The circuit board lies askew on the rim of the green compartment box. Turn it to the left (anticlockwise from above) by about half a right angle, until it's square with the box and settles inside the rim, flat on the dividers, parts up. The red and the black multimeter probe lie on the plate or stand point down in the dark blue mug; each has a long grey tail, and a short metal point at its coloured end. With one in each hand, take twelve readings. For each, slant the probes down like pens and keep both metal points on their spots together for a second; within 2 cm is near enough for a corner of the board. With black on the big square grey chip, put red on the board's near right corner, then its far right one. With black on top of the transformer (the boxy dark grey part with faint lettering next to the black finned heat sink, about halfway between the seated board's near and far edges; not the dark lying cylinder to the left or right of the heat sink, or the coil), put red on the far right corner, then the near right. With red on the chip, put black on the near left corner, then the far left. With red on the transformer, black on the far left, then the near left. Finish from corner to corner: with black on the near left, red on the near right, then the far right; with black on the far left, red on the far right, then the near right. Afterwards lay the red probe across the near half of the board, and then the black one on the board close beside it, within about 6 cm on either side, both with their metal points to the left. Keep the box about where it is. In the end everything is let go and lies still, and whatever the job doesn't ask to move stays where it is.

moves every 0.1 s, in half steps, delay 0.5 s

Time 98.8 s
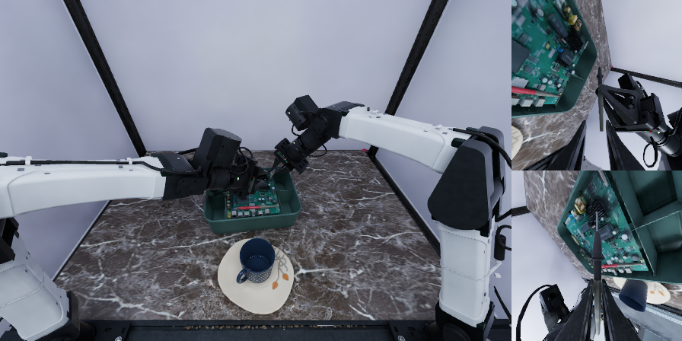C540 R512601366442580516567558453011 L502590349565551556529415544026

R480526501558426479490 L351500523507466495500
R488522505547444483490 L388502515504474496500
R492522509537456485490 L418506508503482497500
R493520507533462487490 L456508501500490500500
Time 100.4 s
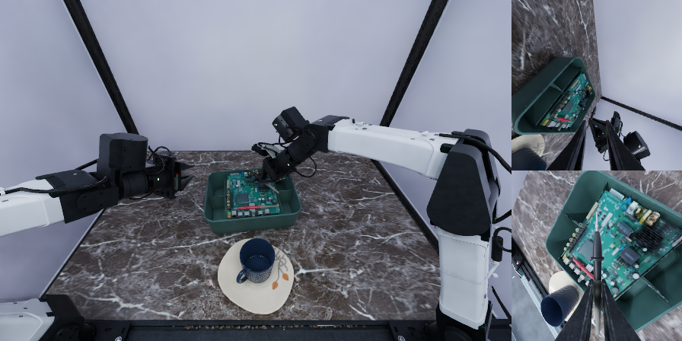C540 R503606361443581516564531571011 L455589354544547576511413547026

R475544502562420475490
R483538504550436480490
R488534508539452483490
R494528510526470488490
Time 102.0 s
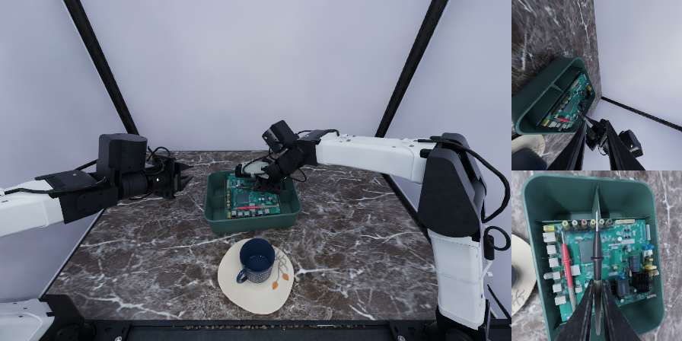C540 R498615360446582519504481598011 L455589354544547576511413548026

R499496501
R497496500
R497496500
R499494501
R499496501
R499502501494500500490
R497510500487498499490
R499520501477498499490
R500532494467496498490
R505536488463496497490
R513536488463496497490
R519526490471498496490
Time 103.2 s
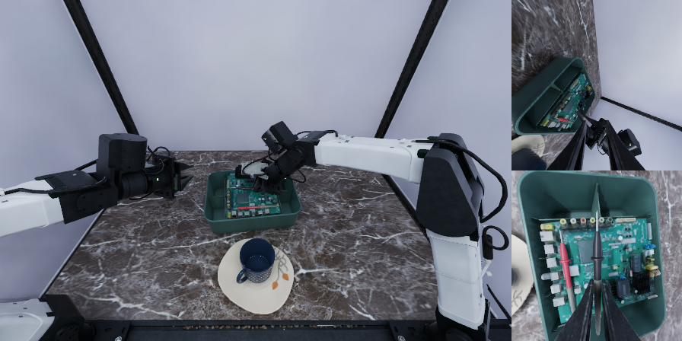C540 R498616361446582519504481598011 L455589354544547576511413547026

R518518492479500497490
R516510490483500498490
R512506495487500499490
R511504496489500501490
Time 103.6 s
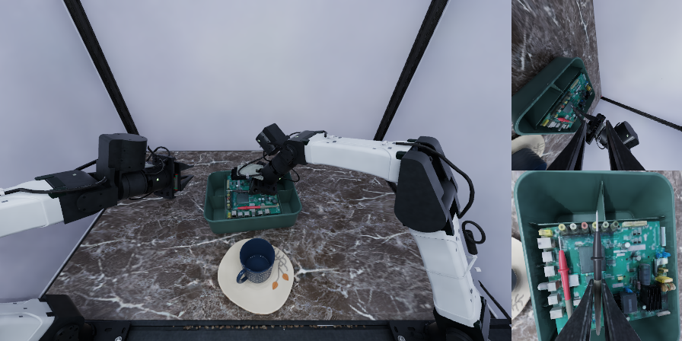C540 R495621361447585508501492600011 L455589354544547576511413547026

R513502498490502502490
R513500498492502501490
R513500498492502501490
R513500498492502501490
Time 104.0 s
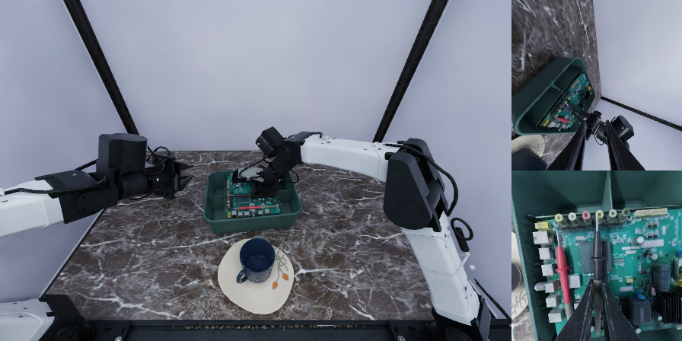C540 R496623360449586503501497600011 L455589354544547576511413547026

R513500498492502501490
R511500499492502501490
R508498499494500500490
R506498500
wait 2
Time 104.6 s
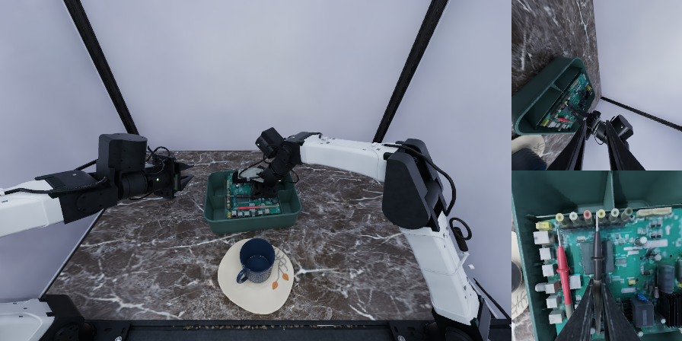C540 R496624360449586501501499600011 L455589354544547576511413547026

hold
hold
hold
hold
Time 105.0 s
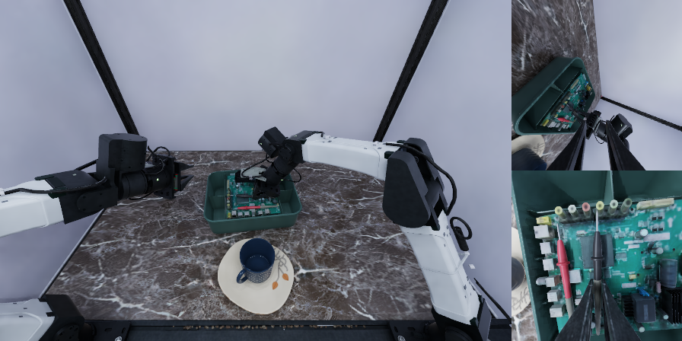C540 R498624360449586499502502600011 L455589354544547576511413547026

R497502500500500500514
R497500500500500500511
R499500501500500500510
hold
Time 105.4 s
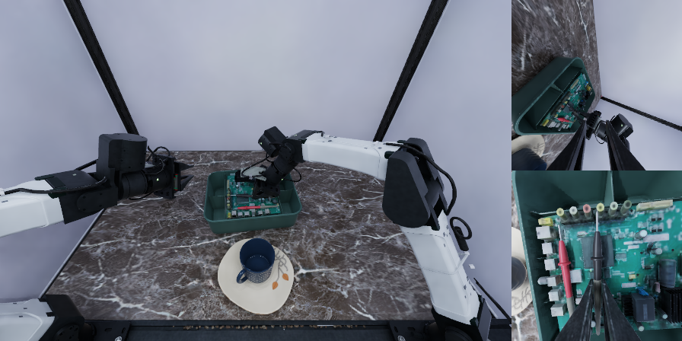C540 R498624360448586499502502600011 L455589354544547576511413547026

R500488497501500501500
R500476497503500503500
R501454499507500507500
R503432497510500509500
R531408495515506510505
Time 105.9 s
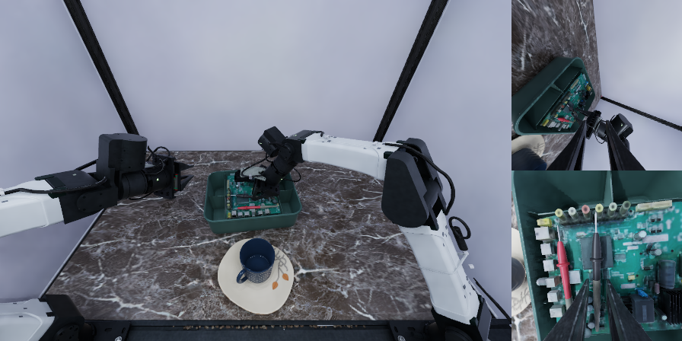C540 R497623360448586499502502600021 L455589354544547576511413547026

R560384492518512513505
R600372490518518513512
R624374495521524513509
R636390500519528512513
R639410494516530509508
R627426492513528506512
R616434490512524505507
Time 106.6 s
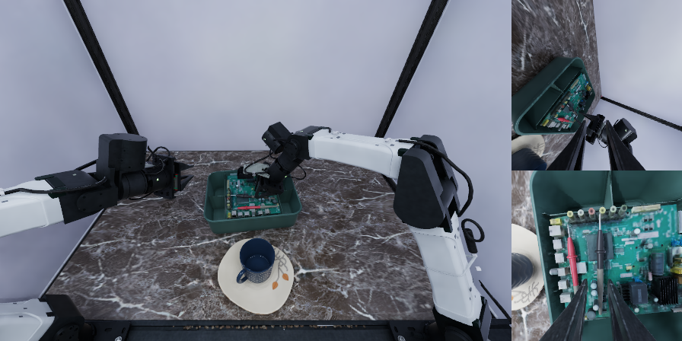C540 R503614358446584503504499600028 L455589354544547576511413547026

R587450492507518504507
R567470487504514501500
R539492483500508500500
R523506480
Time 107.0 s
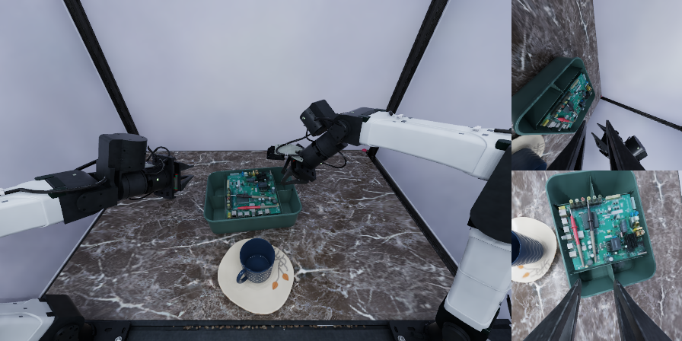C540 R524598358443580517518492598043 L455589354544547576511413547026

R513506482
R510504485
R510502485
R512502487
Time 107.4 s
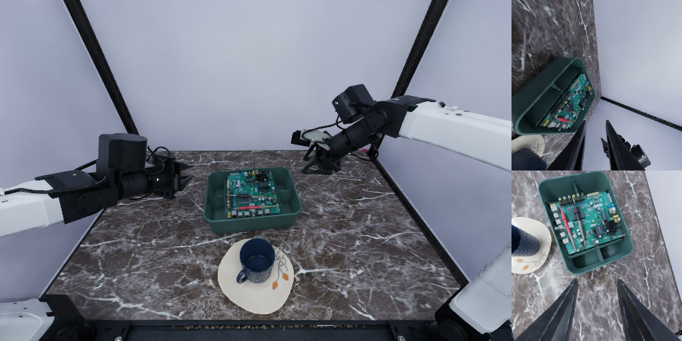C540 R535590359443578526527487596050 L455589354544547576511413547026

R509498490
R507494495
R504496498
hold
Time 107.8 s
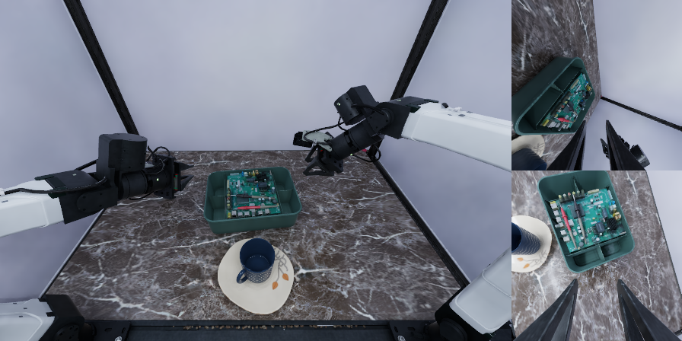C540 R535591358443578525527488596050 L455589354544547576511413547026

R500504503
R500502503
hold
hold
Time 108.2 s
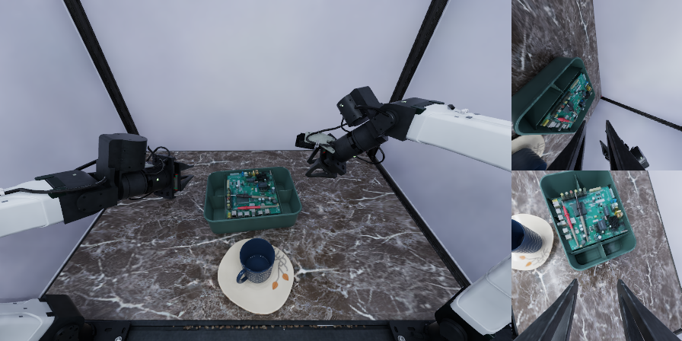C540 R536590356443578526527488596050 L455589354544547576511413547026

hold
hold
hold
hold
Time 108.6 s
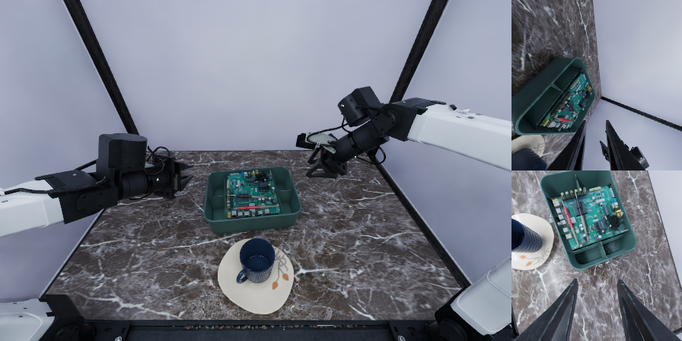C540 R537591356443578526527488595050 L455589354544547576511413547026

hold
hold
hold
hold
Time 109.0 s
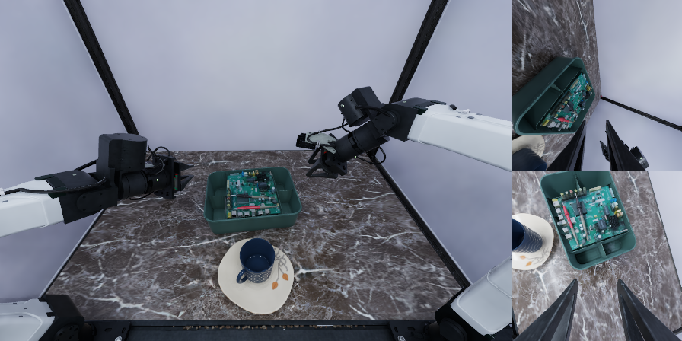C540 R537591356443578526527488595050 L455589354544547576511413547026

hold
hold
hold
hold
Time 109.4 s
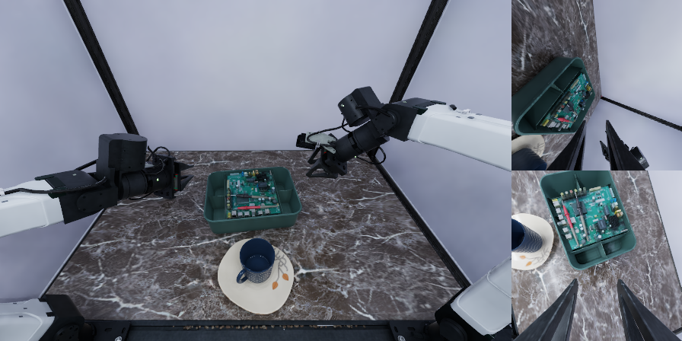C540 R537591356443578526527488595050 L455589354544547576511413547026

hold
hold
hold
hold
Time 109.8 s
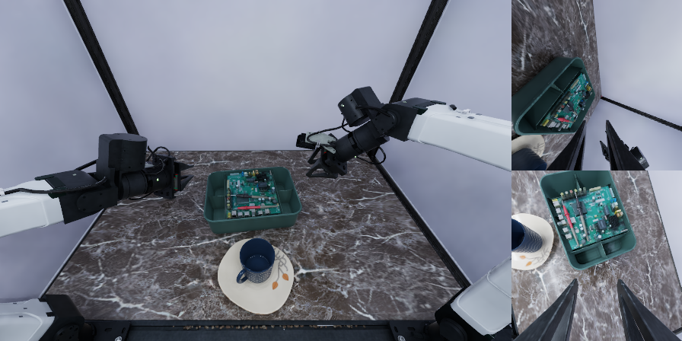C540 R537591356443578526527488595050 L455589354544547576511413547026

done
